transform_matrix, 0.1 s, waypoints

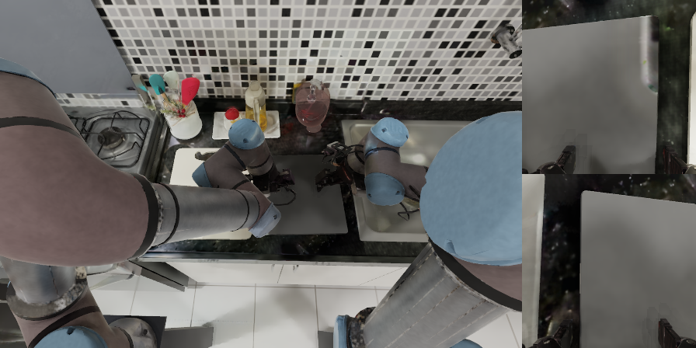R 453 -207 20, -1 24 -97, -3 97 24, 87. L 448 -20 22, 1 -24 -97, -3 97 -24, 88. Camera 72 1 806, 49 2 -87, 2 -100 -1
right matrix: -1.000 -0.027 -0.010 0.453 -0.029 0.970 0.241 -0.207 0.003 0.241 -0.970 0.020; gripper: 0.087
left matrix: -1.000 -0.029 0.010 0.448 -0.031 0.971 -0.238 -0.020 -0.003 -0.239 -0.971 0.022; gripper: 0.088

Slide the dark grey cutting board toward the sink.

right matrix: -1.000 -0.024 -0.012 0.453 -0.026 0.971 0.237 -0.207 0.006 0.237 -0.971 0.016
left matrix: -0.999 -0.031 0.008 0.448 -0.032 0.971 -0.238 -0.019 -0.001 -0.238 -0.971 0.017
